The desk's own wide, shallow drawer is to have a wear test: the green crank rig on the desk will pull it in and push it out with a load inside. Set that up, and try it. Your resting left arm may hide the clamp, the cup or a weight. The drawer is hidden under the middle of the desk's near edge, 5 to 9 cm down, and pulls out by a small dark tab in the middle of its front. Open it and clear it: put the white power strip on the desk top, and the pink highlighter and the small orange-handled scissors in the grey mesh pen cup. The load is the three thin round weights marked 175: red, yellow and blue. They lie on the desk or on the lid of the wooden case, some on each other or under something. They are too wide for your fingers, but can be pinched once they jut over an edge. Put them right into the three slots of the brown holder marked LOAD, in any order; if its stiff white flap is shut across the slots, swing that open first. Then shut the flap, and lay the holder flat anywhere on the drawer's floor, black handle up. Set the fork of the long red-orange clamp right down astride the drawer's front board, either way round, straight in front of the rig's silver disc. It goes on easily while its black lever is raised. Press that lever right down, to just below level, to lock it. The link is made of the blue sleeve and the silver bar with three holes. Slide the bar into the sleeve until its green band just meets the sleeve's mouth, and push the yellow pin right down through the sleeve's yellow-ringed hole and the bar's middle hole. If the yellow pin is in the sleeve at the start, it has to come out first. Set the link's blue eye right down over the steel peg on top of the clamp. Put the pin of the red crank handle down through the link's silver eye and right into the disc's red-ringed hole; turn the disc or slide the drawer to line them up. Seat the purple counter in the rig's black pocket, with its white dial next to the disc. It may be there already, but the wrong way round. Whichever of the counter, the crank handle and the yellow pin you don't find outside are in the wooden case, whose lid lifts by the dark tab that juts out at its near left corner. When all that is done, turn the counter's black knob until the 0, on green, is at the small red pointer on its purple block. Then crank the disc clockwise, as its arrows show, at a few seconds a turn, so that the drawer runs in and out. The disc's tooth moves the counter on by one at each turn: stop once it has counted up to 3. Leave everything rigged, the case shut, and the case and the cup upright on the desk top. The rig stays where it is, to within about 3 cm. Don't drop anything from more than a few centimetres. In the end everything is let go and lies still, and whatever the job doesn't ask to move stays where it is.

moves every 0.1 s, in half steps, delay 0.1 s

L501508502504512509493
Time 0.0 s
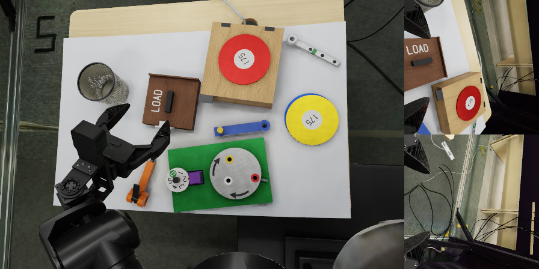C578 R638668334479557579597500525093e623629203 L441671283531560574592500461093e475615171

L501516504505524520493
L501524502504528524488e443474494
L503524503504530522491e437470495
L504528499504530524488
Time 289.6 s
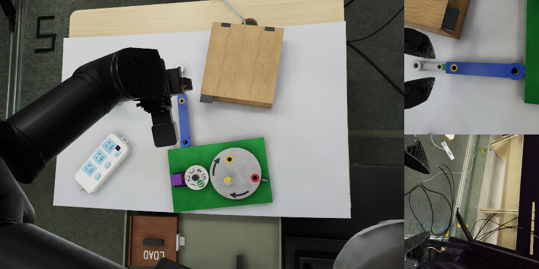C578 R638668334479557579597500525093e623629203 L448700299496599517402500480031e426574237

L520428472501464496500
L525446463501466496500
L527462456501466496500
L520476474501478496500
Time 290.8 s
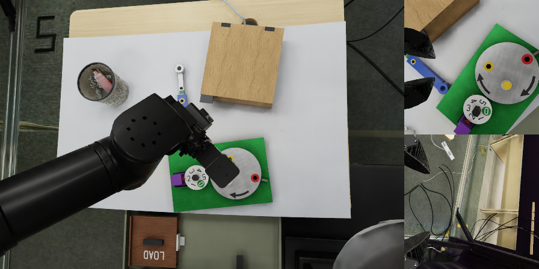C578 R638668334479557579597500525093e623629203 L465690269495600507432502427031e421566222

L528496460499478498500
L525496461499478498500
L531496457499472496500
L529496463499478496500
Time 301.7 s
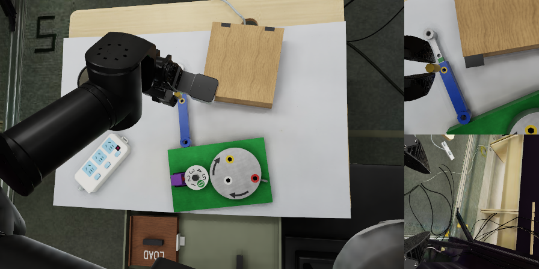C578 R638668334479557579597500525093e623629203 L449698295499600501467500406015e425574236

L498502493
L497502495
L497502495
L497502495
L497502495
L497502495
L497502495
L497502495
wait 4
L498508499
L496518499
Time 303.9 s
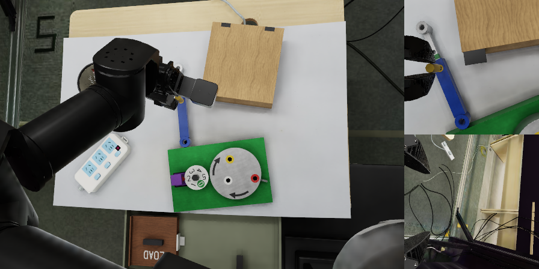C578 R638668334479557579597500525093e623629203 L447705295498600500468500405015e427578238

L505514497
L503514497
L504508499
L504504499
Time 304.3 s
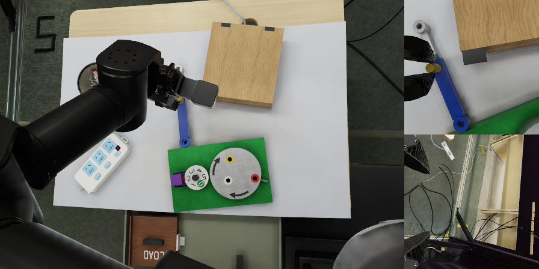C578 R638668334479557579597500525093e623629203 L447707295498600500468500405015e428579238

L504502501
L504502501
L504500501
L504500501
L504500501
L504500501
L504500501
L504500501
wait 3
L502500501500502500514
L502500501500502500513
L502500501501500498511
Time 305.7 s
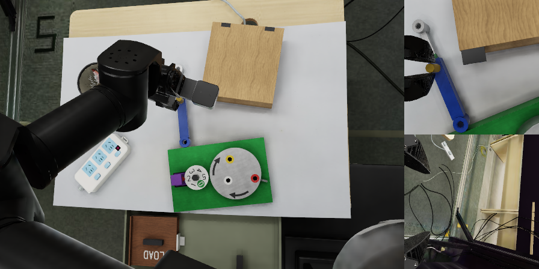C578 R638668334479557579597500525093e623629203 L448708295499600500467500406023e428579239

L498500499500500500505
L496500501
L494500500
L496500501
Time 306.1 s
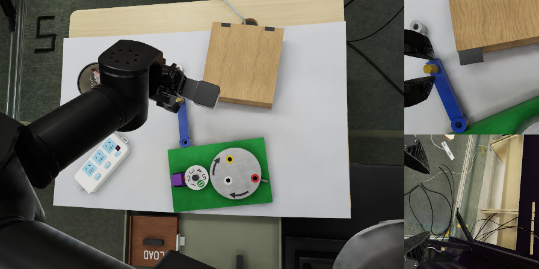C578 R638668334479557579597500525093e623629203 L449708295499600500467500406027e427578238

L494500500
L494500500
L494498500
L496498499
L496500501
L494500500
L494498500
L496498499
L496498501
L494498500
L494500500
L494500500
L494498500
L494498498
L494500500
L494460498500496500500
L495420495
L495434503502480501500
L497470503504466501500
L501488498502462501500
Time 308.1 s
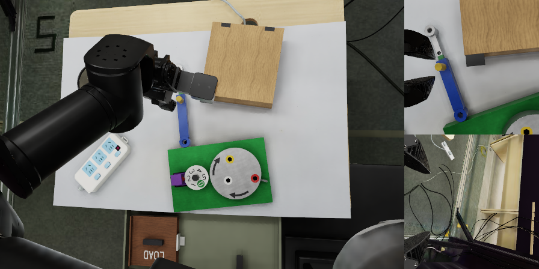C578 R638668334479557579597500525093e623629203 L448697294499600500480500402027e425574235

L497490497500462500500
L496490499500462500500
L498490499500462500500
L502490499502464501500
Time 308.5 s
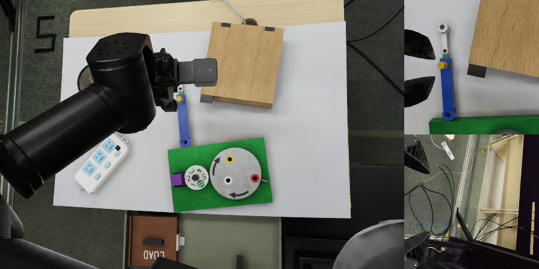C578 R638668334479557579597500525093e623629203 L448695293499600499513499401027e425574235

L502490501502464501500
L502492499501464498500
L500490500502462501500
L498490499502462501500
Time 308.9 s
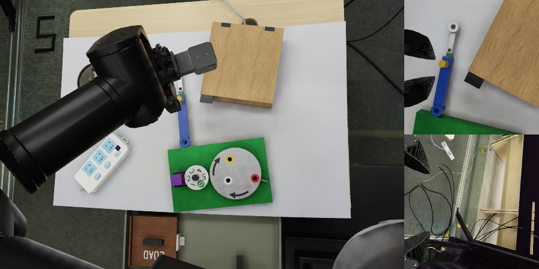C578 R638668334479557579597500525093e623629203 L448694292499600499537500407027e426575236

L502490501501464498500
L498492501500462500500
L495492503501462502500
L498492501502462501500
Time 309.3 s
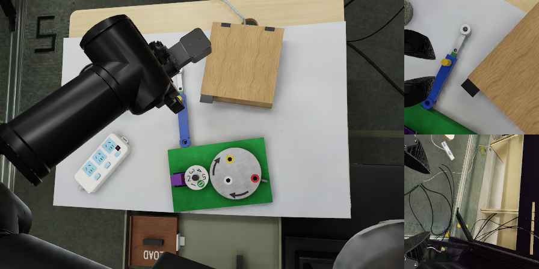C578 R638668334479557579597500525093e623629203 L449693291500600499563499423027e426576237

L498494501500462500500
L493494502500462500500
L495494503502462501500
L492496500501462502500
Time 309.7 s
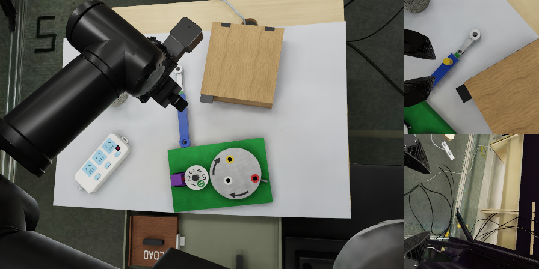C578 R638668334479557579597500525093e623629203 L449692291500600499580499440027e427577238

L494498500499462502500
L494500498500462500505
L493502496502460501505
L492508492500460500500
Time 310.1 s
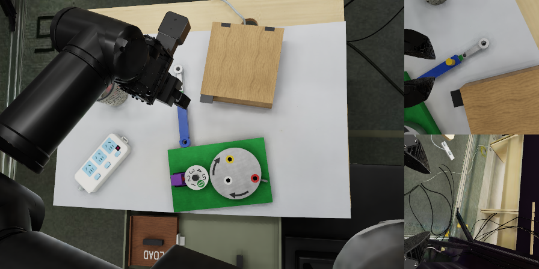C578 R638668334479557579597500525093e623629203 L450692290501600499594499465031e427578237

L489514488499462502500
L489518488499464502500
L489520487499470502500
L486516490499476502500
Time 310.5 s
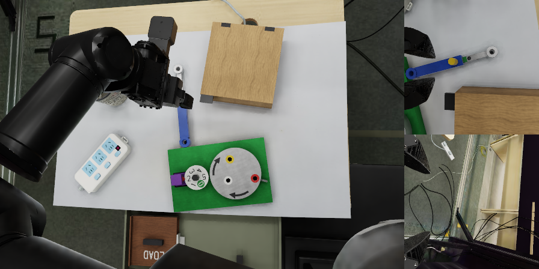C578 R638668334479557579597500525093e623629203 L450695288501600499599499489032e427580235

L491508493499486502500
L489506495499488502500
L493508494500486500500
L490510493499484502500
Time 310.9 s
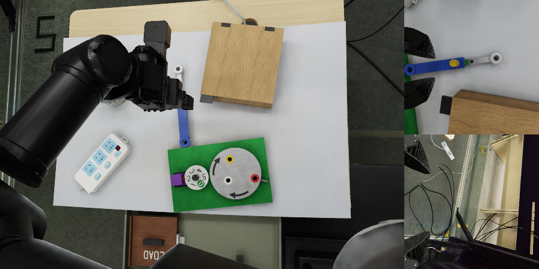C578 R638668334479557579597500525093e623629203 L450697287501600499600499499032e427580234

L490510493499484502500
L491510493499486502500
L491506493499490502500
L491502493
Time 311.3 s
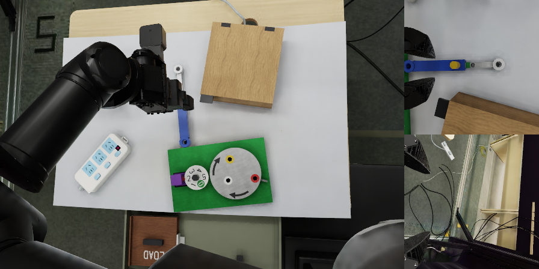C578 R638668334479557579597500525093e623629203 L450699287501600500600499509032e427581233

L491500495
L492500498
L494498498
L494498498
L494500498
L494500498
L494498498
L494498498
L494498498
L494498498
L494500498
L496500499
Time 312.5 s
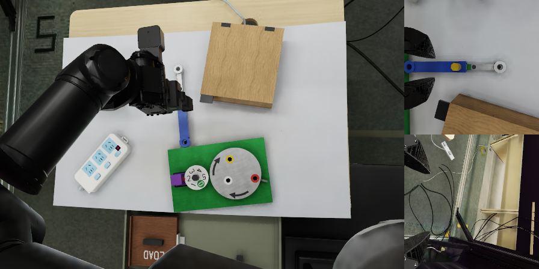C578 R638668334479557579597500525093e623629203 L449699286500600499600500509032e427581233

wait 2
L496524499
L497544497
L502548492498496499500
L502528494
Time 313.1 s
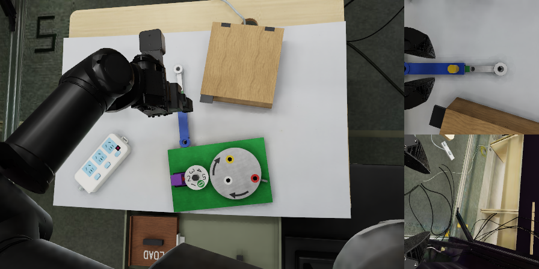C578 R638668334479557579597500525093e623629203 L449705286500600499599500510032e428583234

L499522498
L500524500
L502524499
L501514498
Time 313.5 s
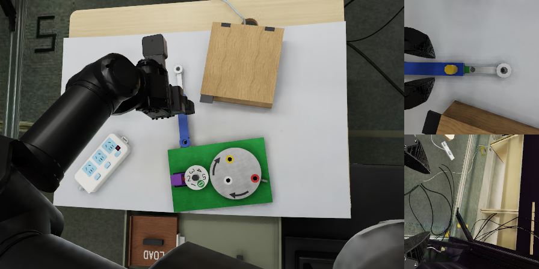C578 R638668334479557579597500525093e623629203 L449710285500600499599500511032e430586235

L500512500
L500514500
L502514499
L500512500
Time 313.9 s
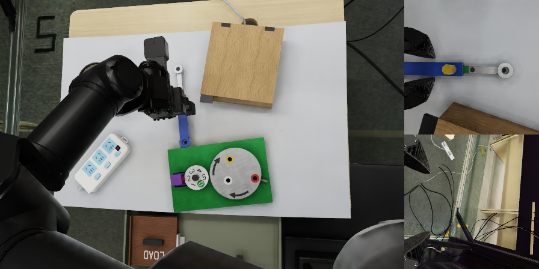C578 R638668334479557579597500525093e623629203 L449712285500600499599500511032e430588235

L500512500
L500514500
L502510501
L502504501500500500477
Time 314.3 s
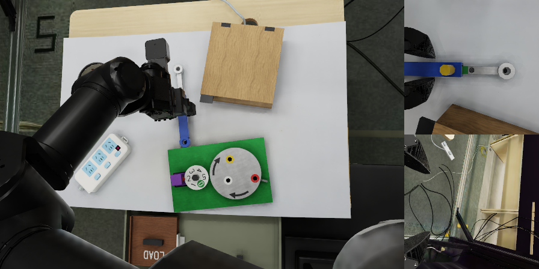C578 R638668334479557579597500525093e623629203 L449714285500600499599500511032e431589236

L502502501500500500477
L500502500500500500483
L500502500500500500486
L500502500500500500486
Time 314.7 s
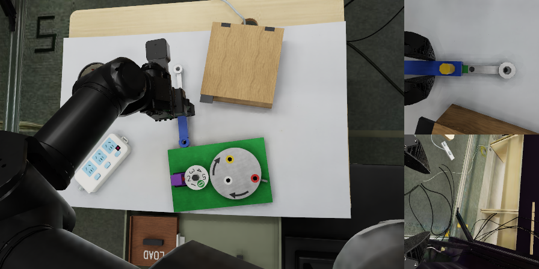C578 R638668334479557579597500525093e623629203 L449714285500600499599500511024e431589236

L500502500500500500486
hold
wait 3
L500462500
L500422500
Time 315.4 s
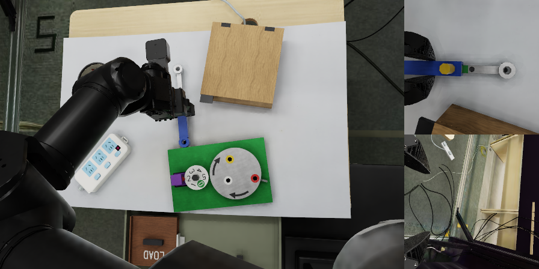C578 R638668334479557579597500525093e623629203 L449712285500600499599500511024e430586234

L498404485
L496408470502504501490
L497436451
L499462437500506500490
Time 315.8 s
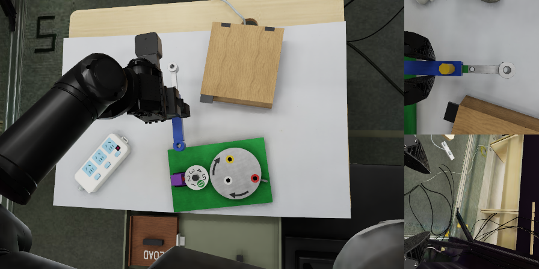C578 R638668334479557579597500525093e623629203 L449694278500600500600500510024e423573228

L501476423498506499490
L500484450
L510488451498504501490
L522488444
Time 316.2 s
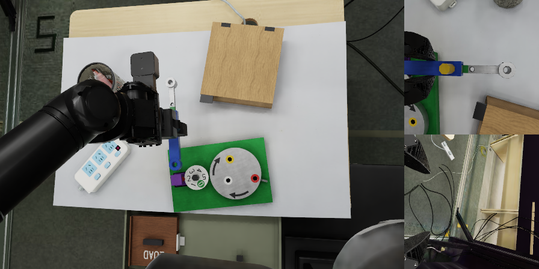C578 R638668334479557579597500525093e623629203 L450691267500600500600500507024e421564223

L525488426498506499490
L515492448
L524496453
L533498449500502500490
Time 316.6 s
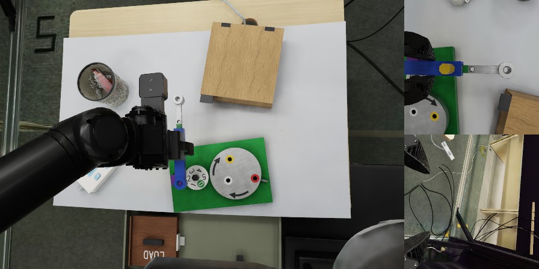C578 R638668334479557579597500525093e623629203 L454690259500600500600500506024e420560220

L542500431498504499490
L528498454
L528498454498504499490
L533498449
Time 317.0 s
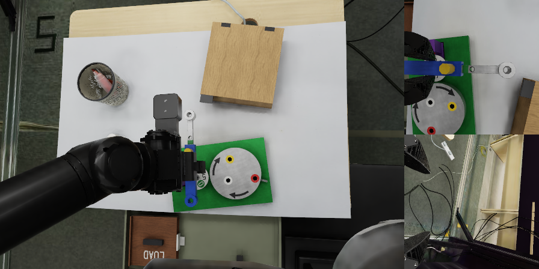C578 R638668334479557579597500525093e623629203 L460690249500600500600500503024e420558219

L544498431498504499490
L530498452
L528498454
L534498447500504500490
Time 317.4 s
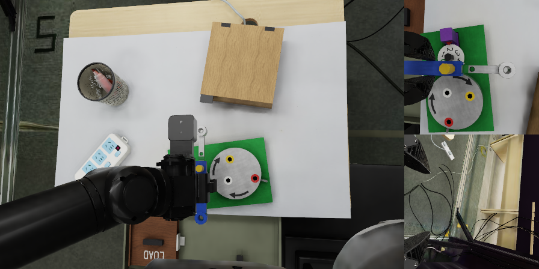C578 R638668334479557579597500525093e623629203 L468690238499600500600501501024e420558218

L545498430496506499490
L532498453
L533498455
L537500448500502500490
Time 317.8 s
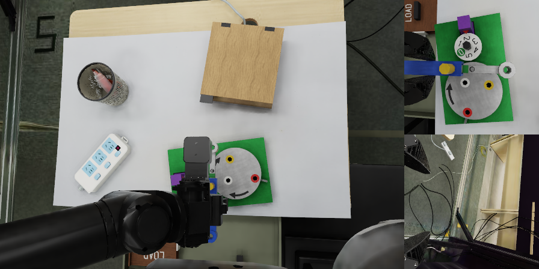C578 R638668334479557579597500525093e623629203 L473690230499600500600501499024e420560217

L549498429497504497490
L534498452
L533498455
L541500451500504500490
